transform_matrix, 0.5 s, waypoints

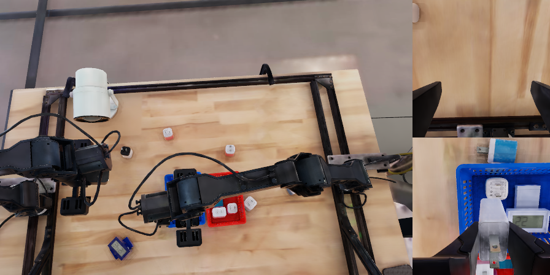R -60 25 108, -2 13 -99, 100 1 -2, 22. L 29 282 136, -1 1 -100, -100 2 1, 79. Camera -152 -25 942, 33 -2 -94, -8 -100 0
right matrix: -0.004 1.000 -0.018 -0.060 0.991 0.006 0.132 0.025 0.132 -0.017 -0.991 0.108; gripper: 0.022
left matrix: -0.018 -1.000 -0.013 0.029 -1.000 0.018 0.013 0.282 -0.013 0.013 -1.000 0.136; gripper: 0.079

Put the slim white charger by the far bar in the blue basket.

right matrix: -0.013 1.000 -0.007 -0.058 0.999 0.013 0.052 0.015 0.052 -0.006 -0.999 0.087; gripper: 0.000
left matrix: -0.018 -1.000 -0.012 0.030 -1.000 0.018 0.014 0.283 -0.013 0.012 -1.000 0.136; gripper: 0.080
